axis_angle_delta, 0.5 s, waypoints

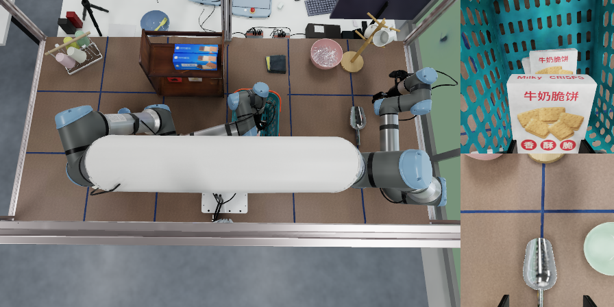R 445 -833 237, 2 13 -99, 0 -99 -13, 87. L 307 -142 147, -37 9 -92, -21 -98 0, 75. Camera -152 -17 1611, 22 -1 -98, 0 -100 1

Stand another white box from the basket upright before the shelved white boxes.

left position: 4.3 7.0 17.1; rotation: -0.19 -0.97 0.15 5.2; gripper: 7.5
